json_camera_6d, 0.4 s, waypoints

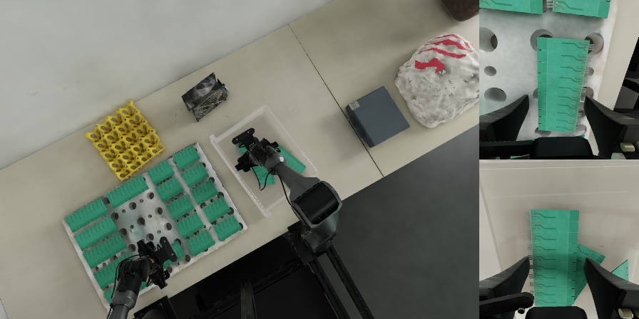R 55 -6 1095, -4 8 100, 85 -51 7, 76. L -272 341 1017, 3 20 98, 52 83 -19, 78. Camera 1111, 0 -15 -99
{"right": {"position": [0.055, -0.006, 1.095], "rotation": [-0.518, -0.854, 0.049, 0.855, -0.514, 0.072], "gripper": 0.076}, "left": {"position": [-0.272, 0.341, 1.017], "rotation": [0.851, -0.519, 0.078, 0.524, 0.830, -0.189], "gripper": 0.078}}

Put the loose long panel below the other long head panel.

{"right": {"position": [0.052, -0.008, 1.094], "rotation": [-0.528, -0.849, 0.036, 0.849, -0.525, 0.064], "gripper": 0.077}, "left": {"position": [-0.272, 0.343, 1.019], "rotation": [0.852, -0.517, 0.083, 0.523, 0.828, -0.203], "gripper": 0.077}}
